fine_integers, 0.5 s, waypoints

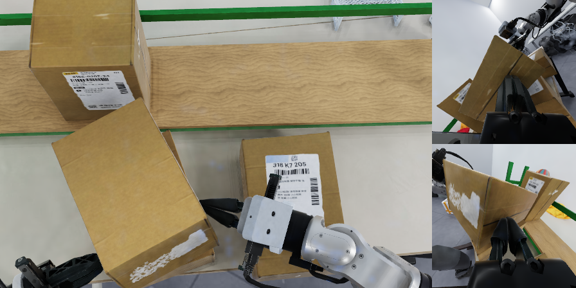R 226 4 190, 30 93 -20, 95 -27 18, 0. L 157 133 177, 43 -89 17, -57 -42 -71, 0. Camera 79 -10 912, 30 0 -95, 2 -100 0
22613,356,19050,-15205,-13423,-14318,0,15736,13319,17671,10766,-15369,22066,0

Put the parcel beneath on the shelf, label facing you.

25778,-642,29014,-13806,-12946,-14953,0,22060,11247,27309,9193,-15771,25524,0
